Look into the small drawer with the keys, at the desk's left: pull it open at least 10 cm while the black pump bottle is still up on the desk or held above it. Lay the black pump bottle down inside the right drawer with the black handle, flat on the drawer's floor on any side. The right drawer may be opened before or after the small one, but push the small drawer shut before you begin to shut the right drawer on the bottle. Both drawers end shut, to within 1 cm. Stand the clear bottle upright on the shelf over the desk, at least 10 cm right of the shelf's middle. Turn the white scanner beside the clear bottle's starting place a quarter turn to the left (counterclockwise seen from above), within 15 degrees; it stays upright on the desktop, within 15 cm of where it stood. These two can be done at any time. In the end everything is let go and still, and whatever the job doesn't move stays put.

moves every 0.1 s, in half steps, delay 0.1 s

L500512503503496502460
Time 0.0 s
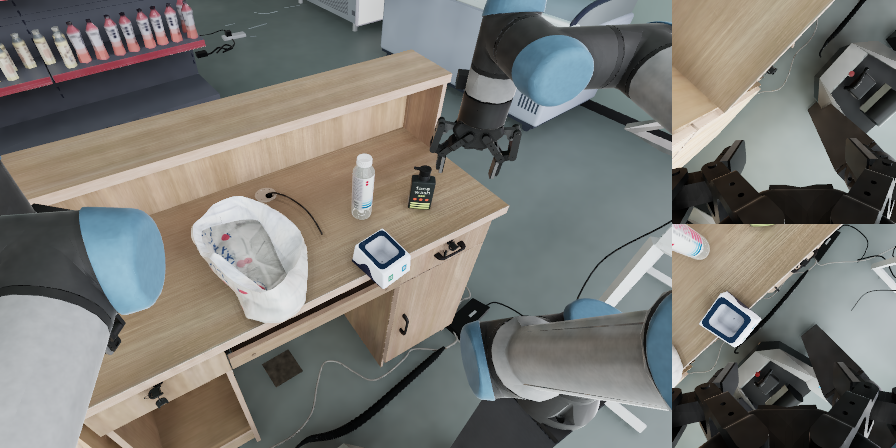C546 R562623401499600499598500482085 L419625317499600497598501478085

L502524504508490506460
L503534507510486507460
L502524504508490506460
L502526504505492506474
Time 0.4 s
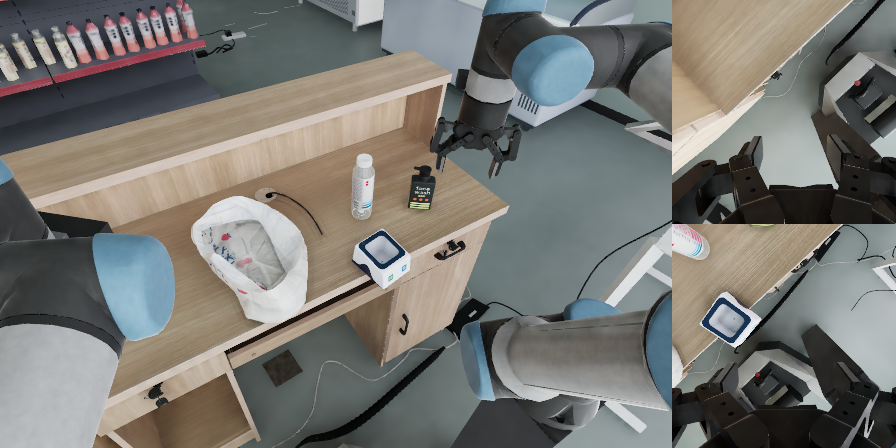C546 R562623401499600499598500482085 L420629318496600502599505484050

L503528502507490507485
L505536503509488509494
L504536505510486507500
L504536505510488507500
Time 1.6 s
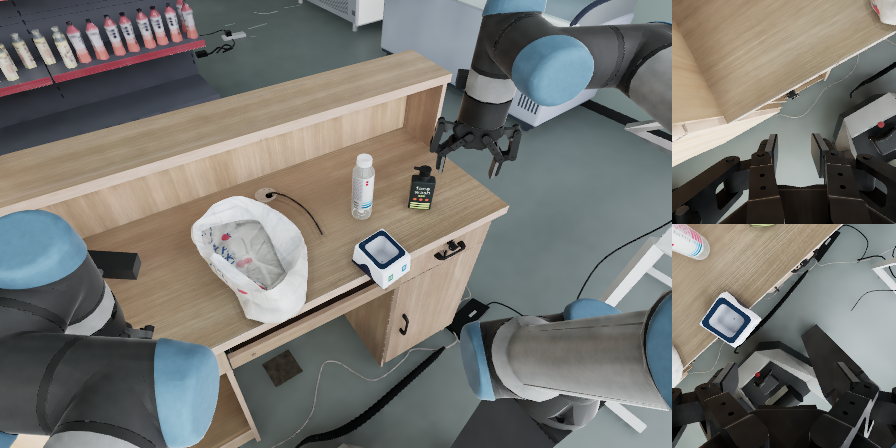C546 R562623401499600499598500482085 L421643322482597515598517506030

L500528503508490506500
L502538504510486507500
L502536504510488507500
L504536505509488509500
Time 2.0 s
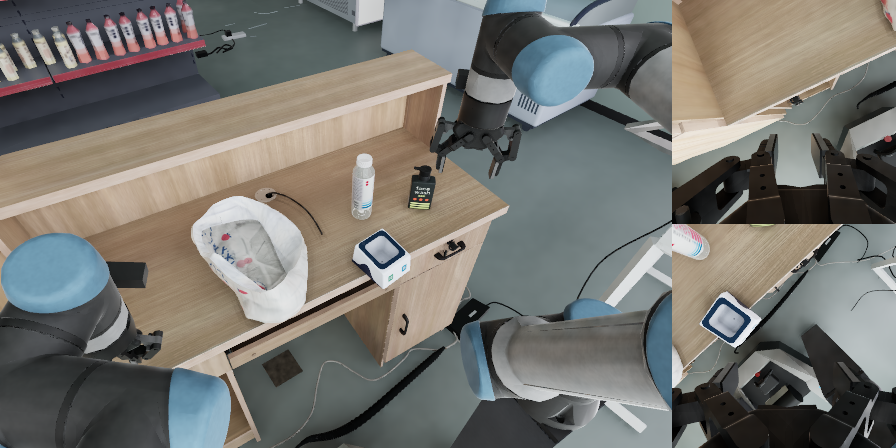C546 R562623401499600499598500482085 L422648323477595519597521514030

L502524501505492506500
L502524501505490506500
L502526501507490505500
L502536504510488507500
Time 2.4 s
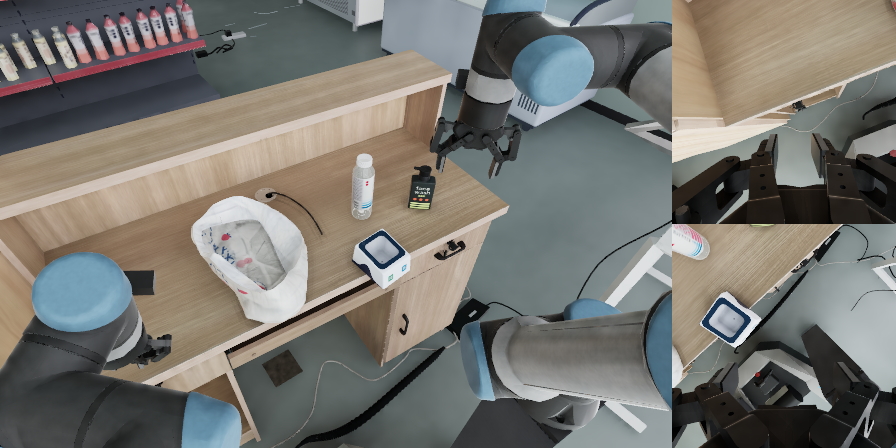C546 R562623401499600499598500482085 L422652324472593522595524521030

L502536504510488507500
L502536504509486509500
L502524501505490506500
L502524501505492506500
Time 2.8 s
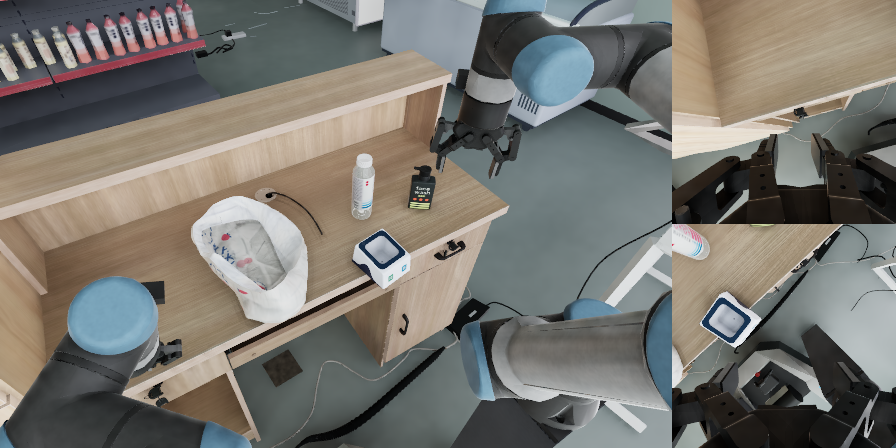C546 R562623401499600499598500482085 L423658325466591525592526530030

L500528503507492507500
L502536504509488509500
L502536504509486509500
L502536504510486507500
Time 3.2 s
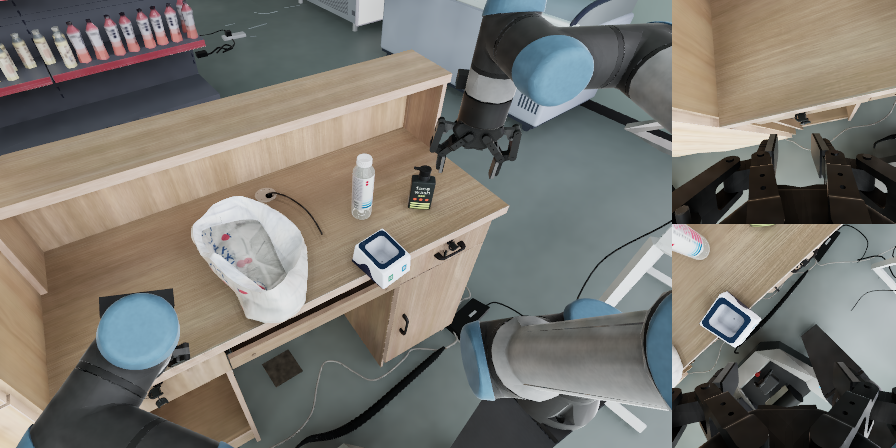C546 R562623401499600499598500482085 L423662326461588527588528537030

L502526501507492505500
L500526503505492506500
L502528501507490507500
L500536503509486509500
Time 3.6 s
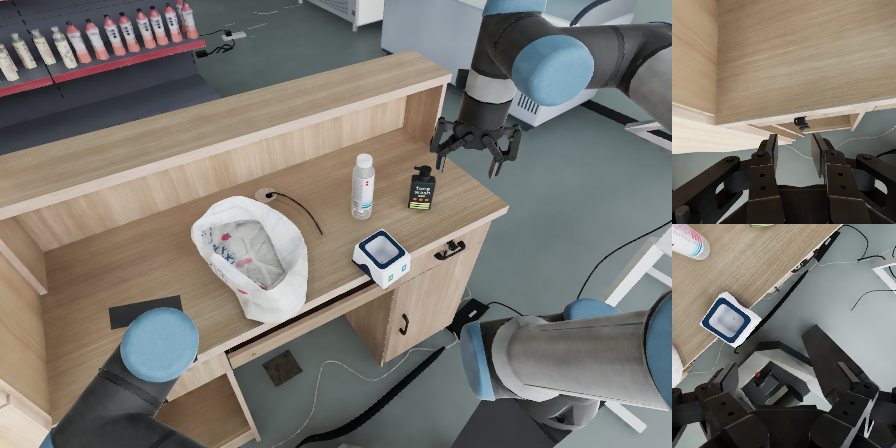C546 R562623401499600499598500482085 L424667327456585529585529544030

L500536503509488509500
L500536503509488509500
L500536503510488510500
L500534503510486510500
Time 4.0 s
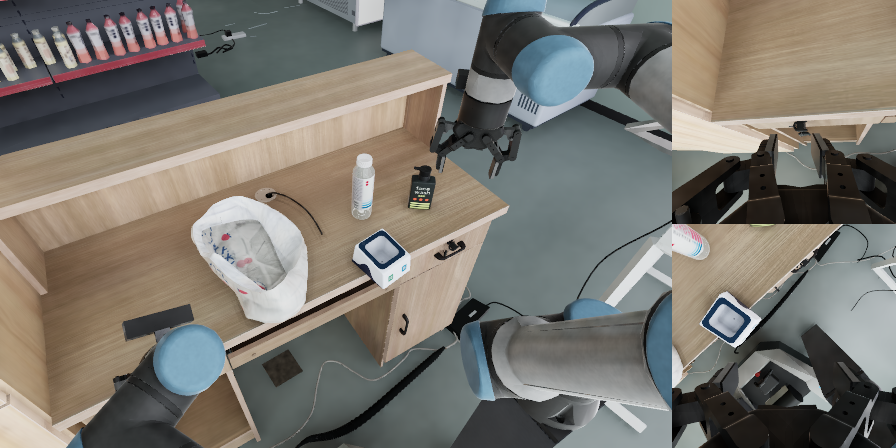C546 R562623401499600499598500482085 L424672328449581530580530553030

L500536503510486510500
L499536502510486510500
L497530500509488509500
L497530500509488509500
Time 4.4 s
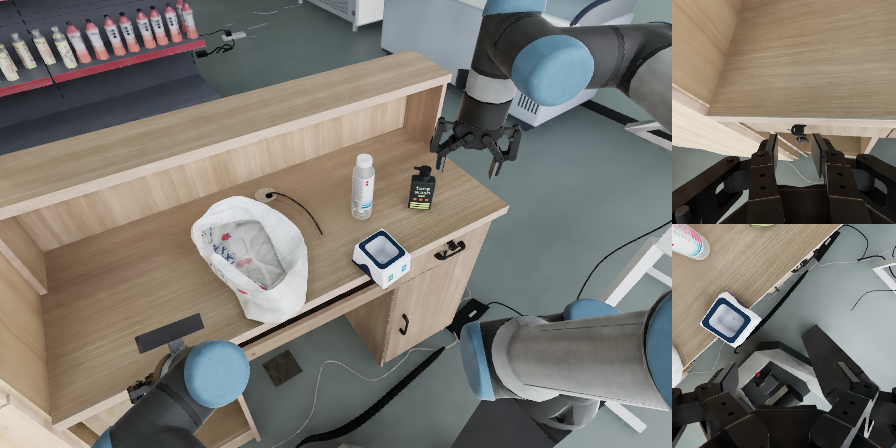C546 R562623401499600499598500482085 L424678329442576531573530562030

L499532502509486509500
L499536502510484510500
L497534500510484510500
L497526498507490507500
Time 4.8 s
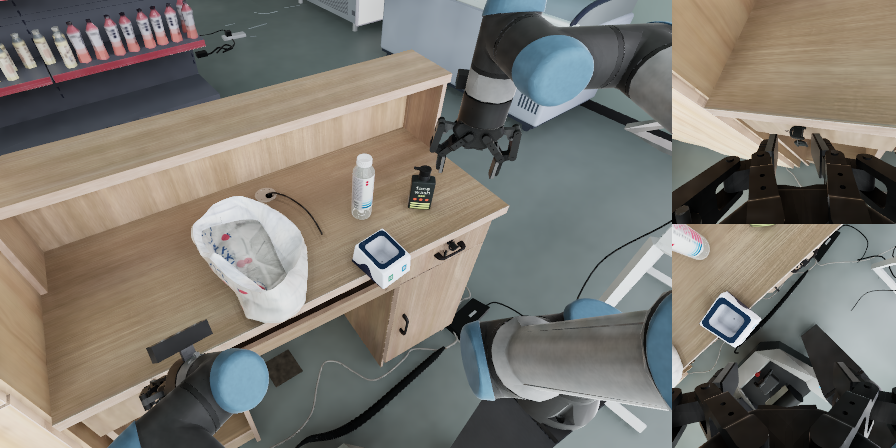C546 R562623401499600499598500482085 L425683330436571530565529570030

L497526498509490509500
L497528500510488510500
L496534499512482511500
L494532501512484511500
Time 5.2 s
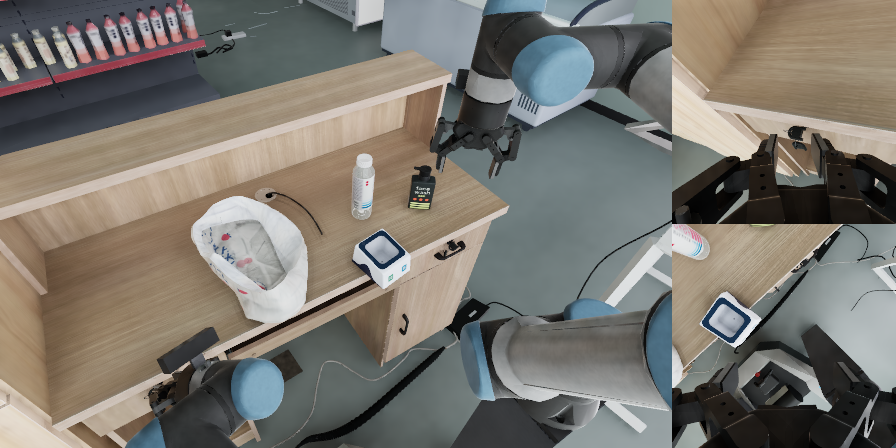C546 R562623401499600499598500482085 L425687330431566530560528575030

L496532499513484509500
L496532502515484510500
L497532500513482509500
L496528502512484511500
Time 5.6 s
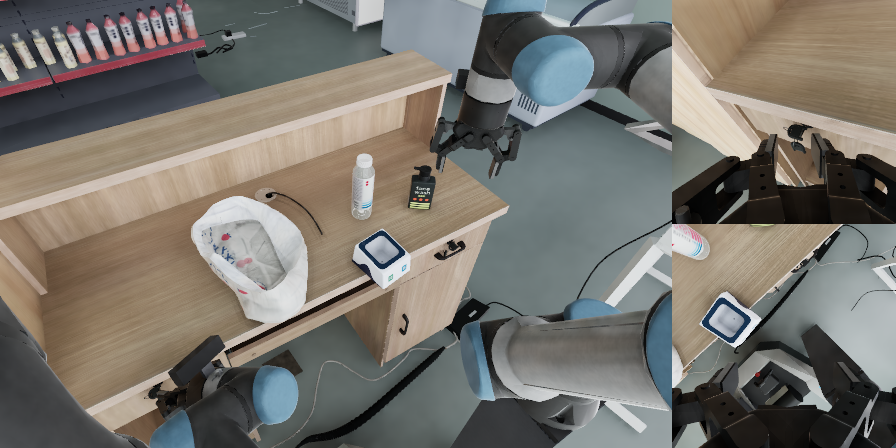C546 R562623401499600499598500482085 L424694331424559527548524584030

L497528500512484511500
L497530500512484511500
L497532500512484511500
L496528502512486511500
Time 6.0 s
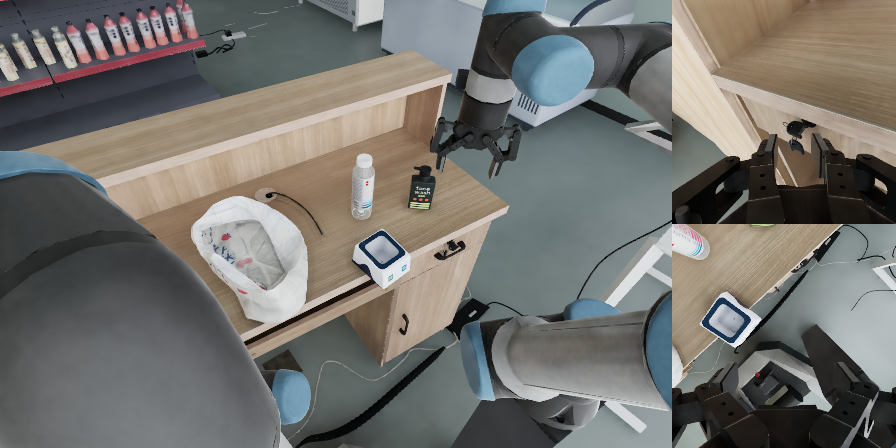C546 R562623401499600499598500482085 L424699331417552523537520591030

L496528502512486511500
L497526500512484511500
L497528500510484510500
L497524500510486507500
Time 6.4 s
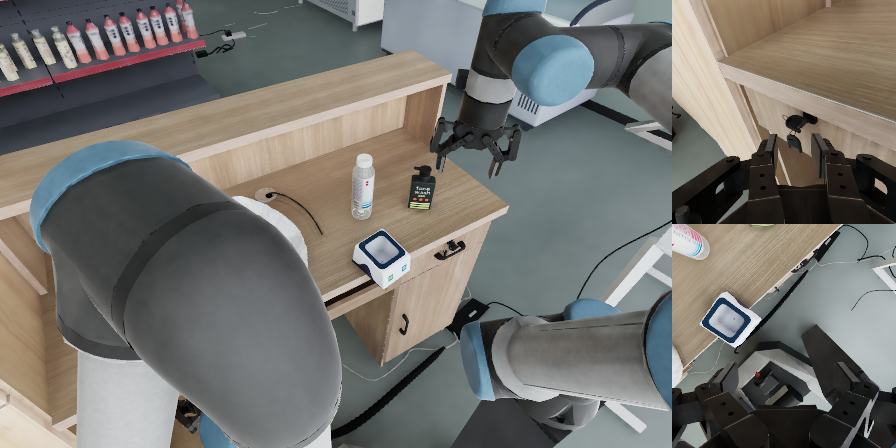C546 R562623401499600499598500482085 L423705331412545518527515595030

L496520499508490506500
L497518498508490506500
L497516498507490507500
L497516498505490506500
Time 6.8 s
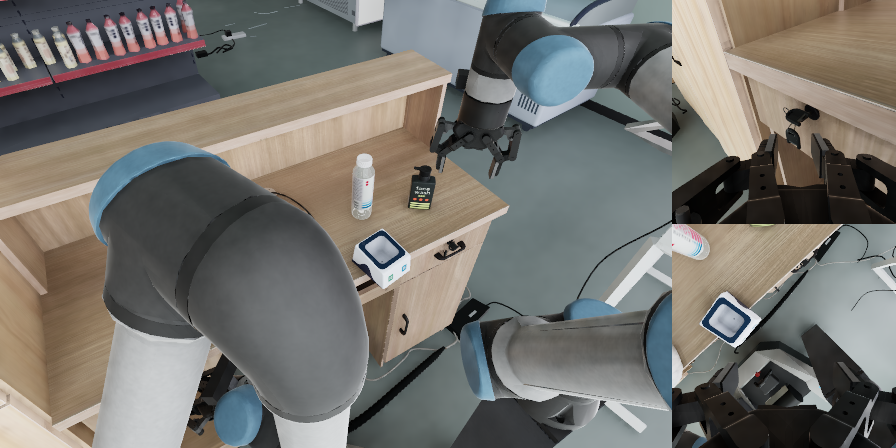C546 R562623401499600499598500482085 L423708332410541514520510597030

L495514497505492506500
L495514497504492505500
L497512498504494505500
L496512499505494503500
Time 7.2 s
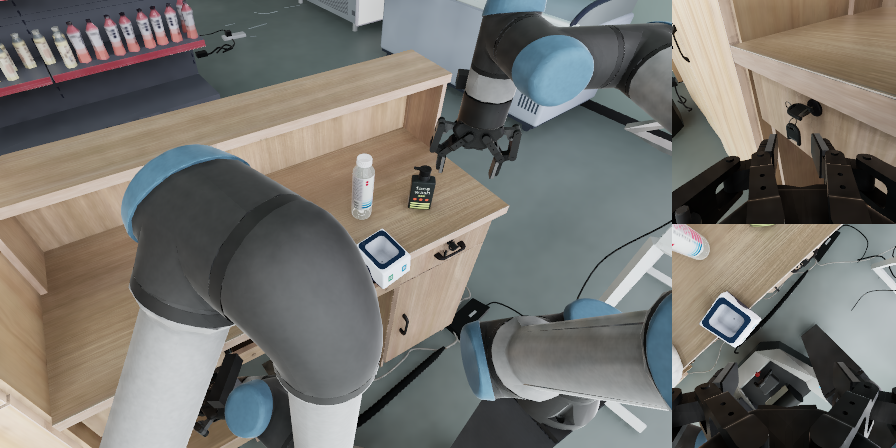C546 R562623401499600499598500482085 L423711332408537511515507599030

L497510498505494503500
L497510498503494502500
L497506498502496504500
L497506498
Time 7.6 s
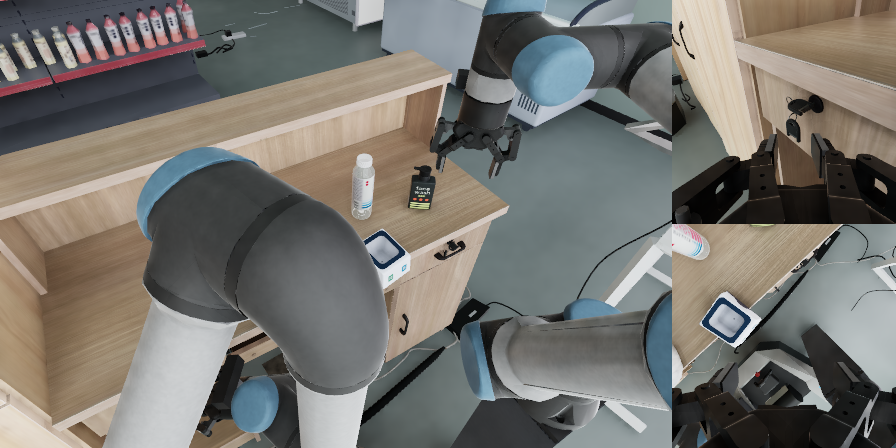C546 R562623401499600499598500482085 L423713332407535509511504599030

L497506498502496504500
L497506498
L497506498503496502500
L497506498
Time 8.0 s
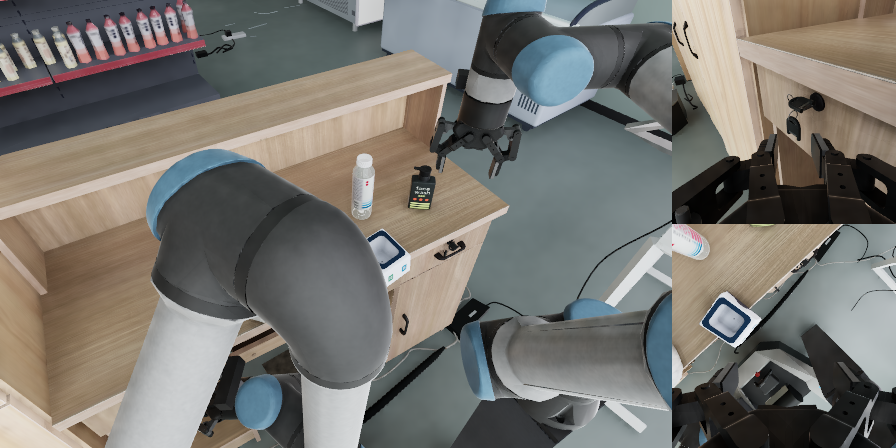C546 R562623401499600499598500482085 L423714332406534508509503600030

L497506498502496504500
L497506498
L497504498500496503500
L498504496502496501500
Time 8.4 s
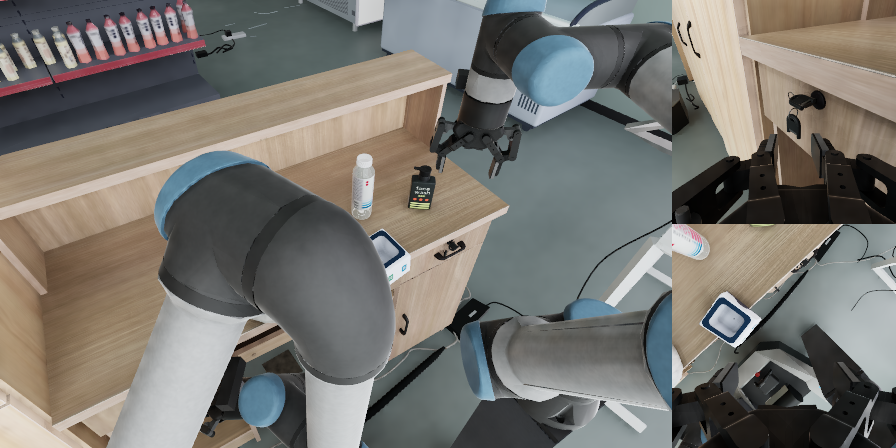C546 R562623401499600499598500482085 L423715332406532507508502600030

L497506498
L497506498503496502500
L497506498
L498504496
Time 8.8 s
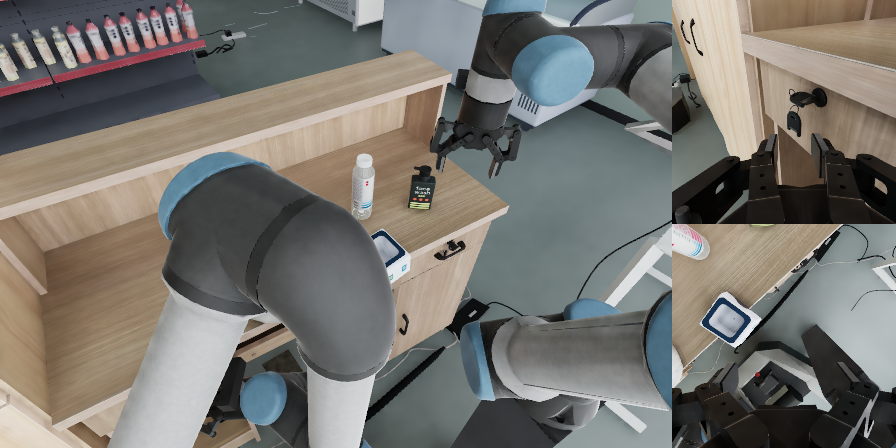C546 R562623401499600499598500482085 L423716332405532505506500600030

L498502496
L498500496
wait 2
L486502500
L474502502
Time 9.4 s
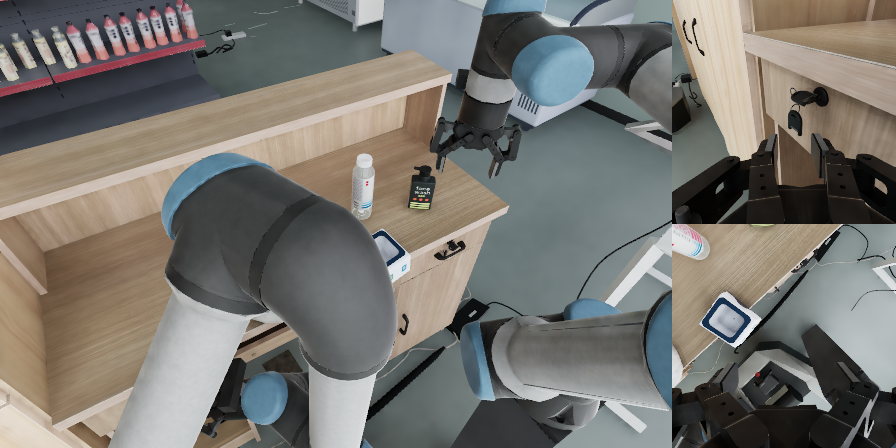C546 R562623401499600499598500482085 L422716332405531505505500600030

L466504503
L466504503
L476502500
L476502500
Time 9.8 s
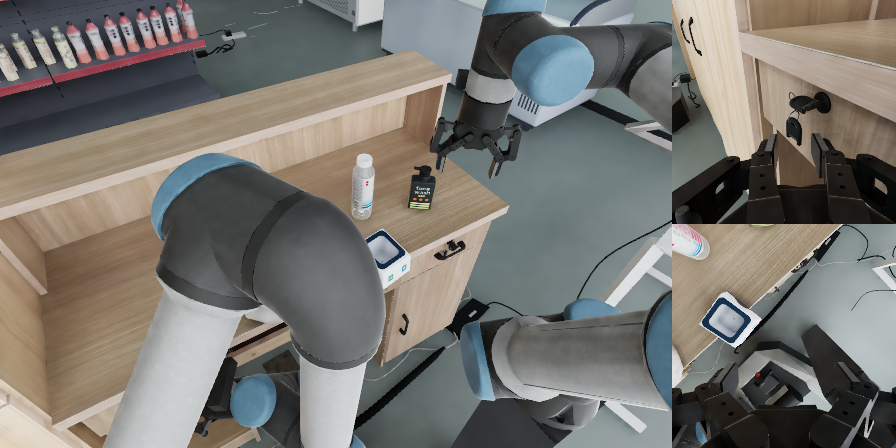C546 R562623401499600499598500482085 L417717333405532505505500600030

L473502501
L470504501
L471506499
L471508499
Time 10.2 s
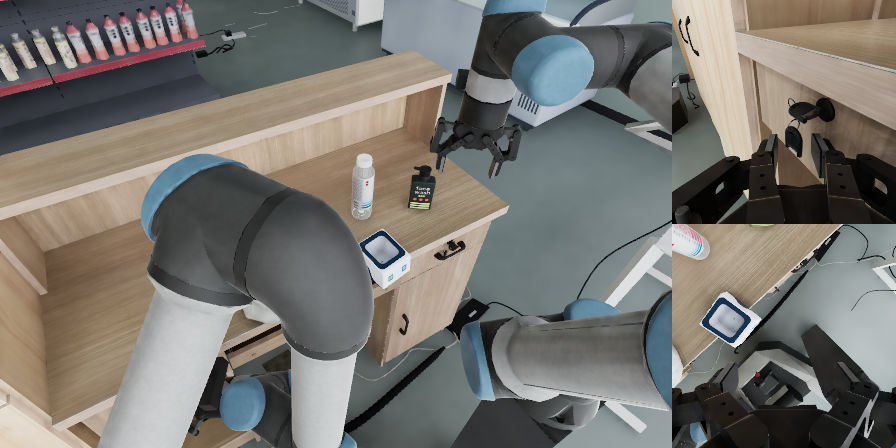C546 R562623401499600499598500482085 L414717333405532505505500600030

L478506500499500502488
L490502498499500502488
L497500498499500502489
hold
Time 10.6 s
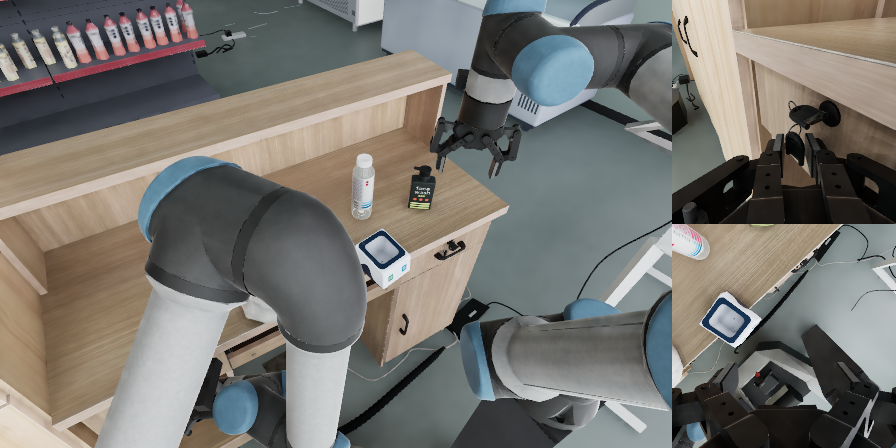C546 R562623401499600499598500482085 L410718333405531505505500600019

hold
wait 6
L506498492
L509498484
L514500476
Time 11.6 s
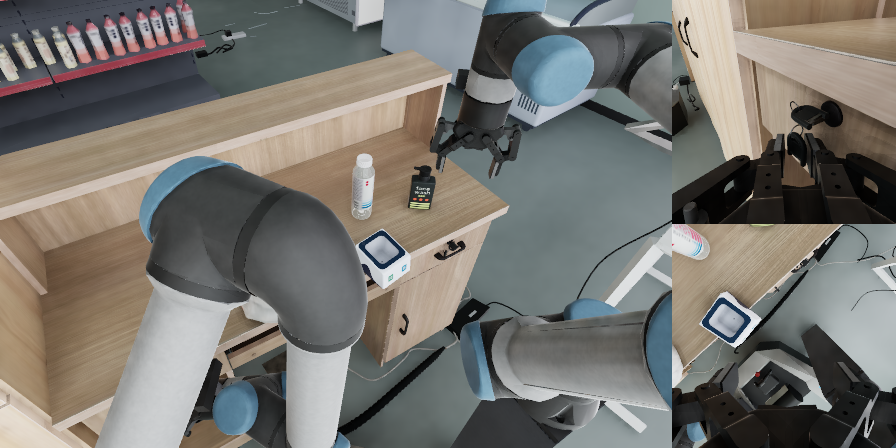C546 R562623401499600499598500482085 L410718332405531505505500600019

L516500474
L518500471
L519500469
L513500478
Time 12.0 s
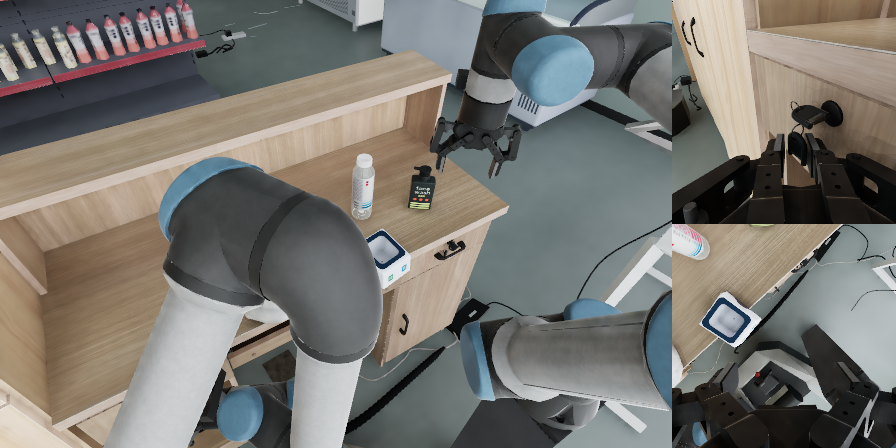C546 R562623401499600499598500482085 L413718329405531505505500600019

L513500478
L514500476
L517500468
L517500468
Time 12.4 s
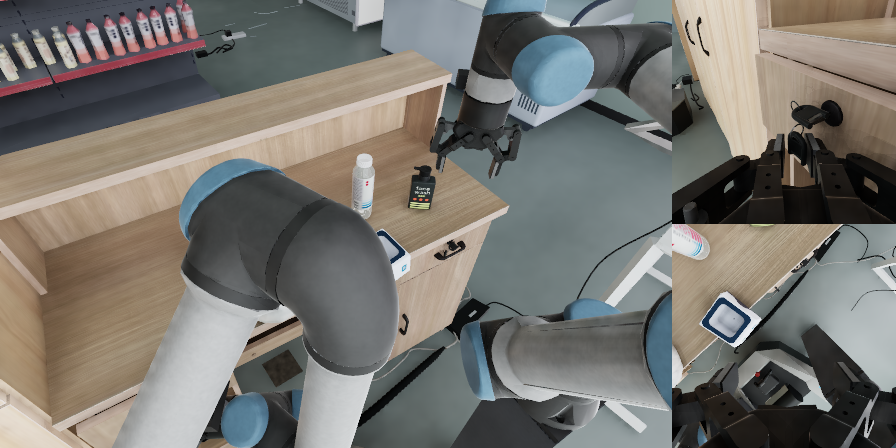C546 R562623401499600499598500482085 L416718324405531505505500600019

L516500470
L512500479
L511500481
L511500481
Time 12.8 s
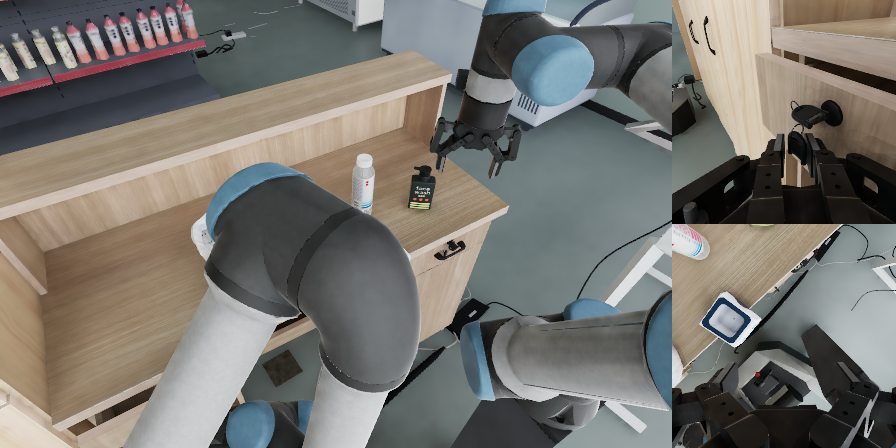C546 R562623401499600499598500482085 L418718320405531505505500600019

L513500475
L510500478
L511500481
L510500482
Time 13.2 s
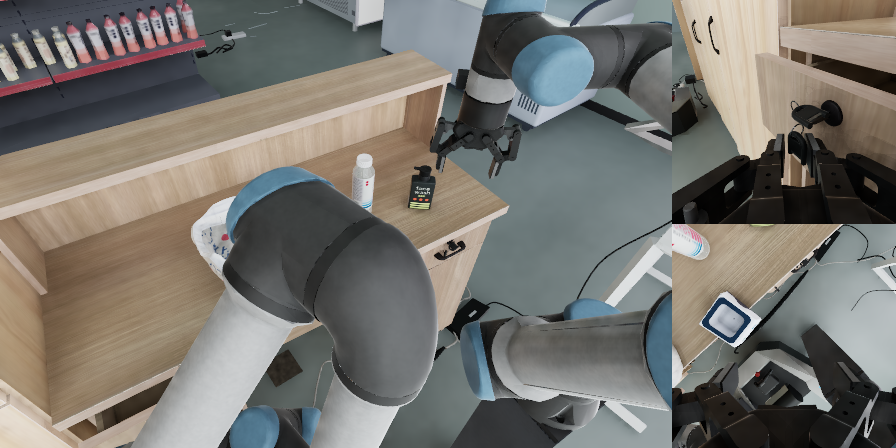C546 R562623401499600499598500482085 L420718316405531505505500600019

L510500482
L507500483
L505500489
L505500489
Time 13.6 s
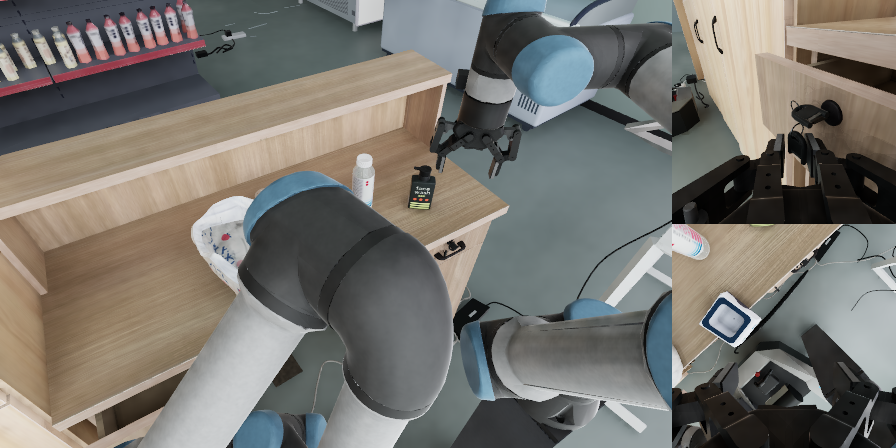C546 R562623401499600499598500482085 L422718314405531505505500600019

L505500489
L506500487
L505500489
L504500491
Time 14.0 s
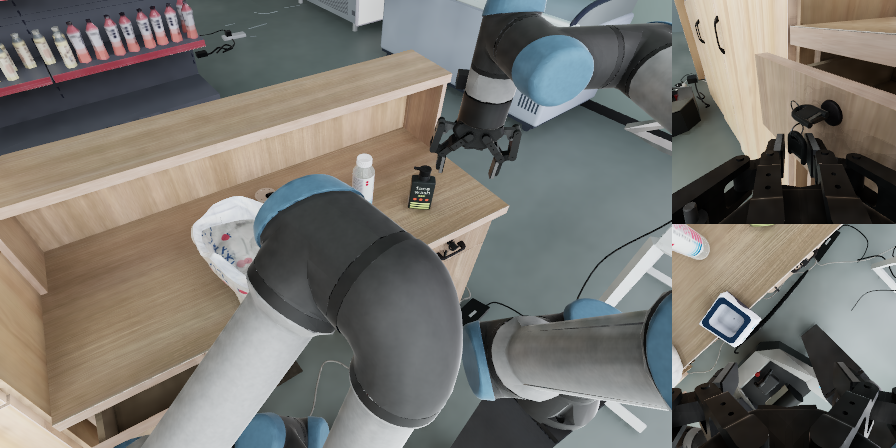C546 R562623401499600499598500482085 L423718312405531505505500600019

L504500491
L503500492
L503500492
L503500492
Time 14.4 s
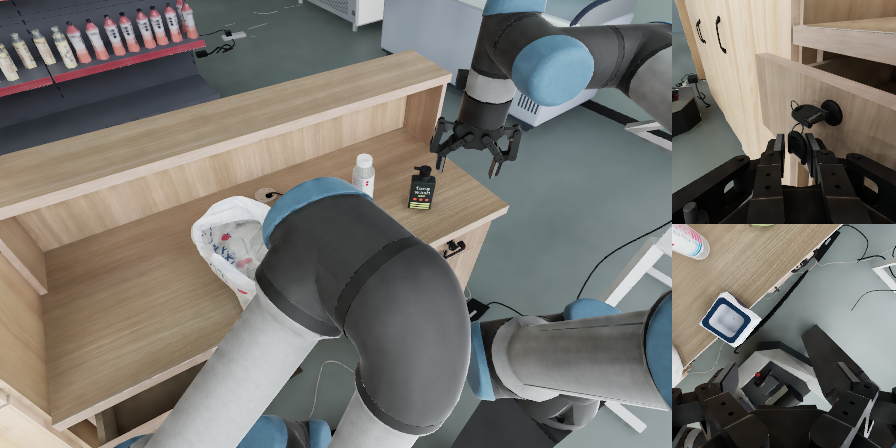C546 R562623401499600499598500482085 L423718311405531505505500600019

L503500492
L503500492
L503500492
L503500492
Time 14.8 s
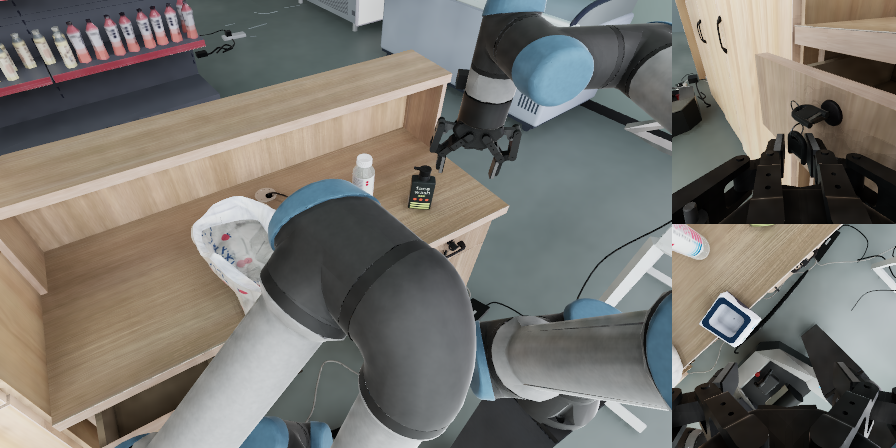C546 R562623401499600499598500482085 L424718310405531505505500600019

L503500492
L503500492
L503500492
L503500492
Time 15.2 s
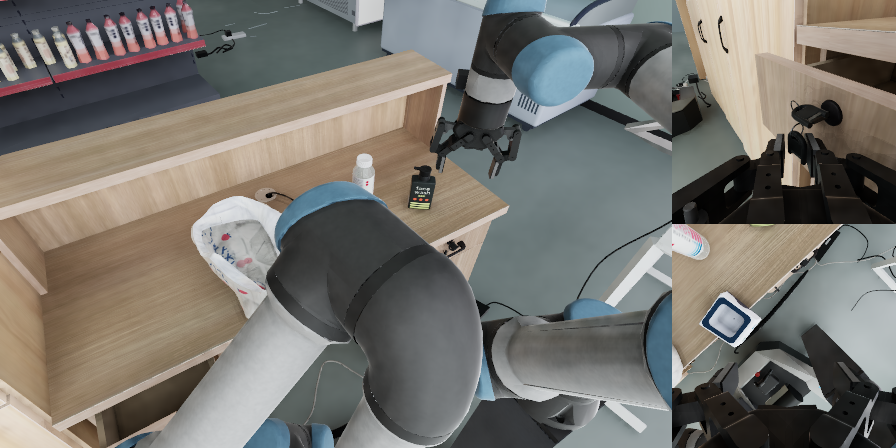C546 R562623401499600499598500482085 L424718309405531505505500600019

L502500494
L501500496
hold
hold
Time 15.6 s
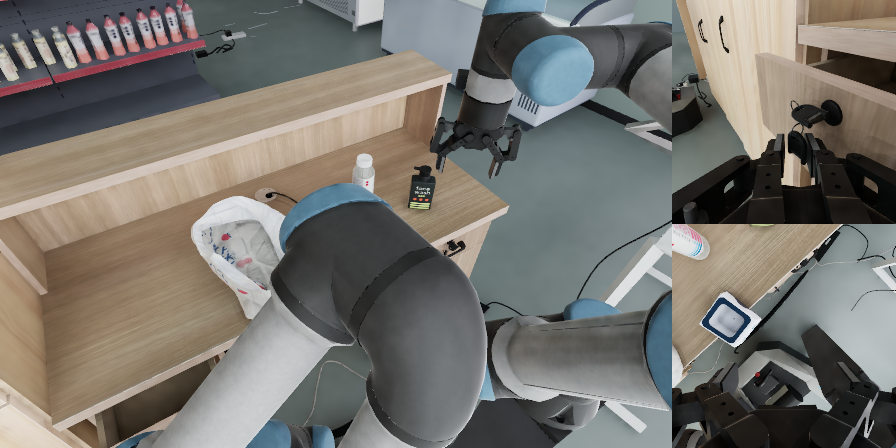C546 R562623401499600499598500482085 L425718309405531505505500600019

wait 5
L494500508
L487500518
L490500515
L490500518
L491500523
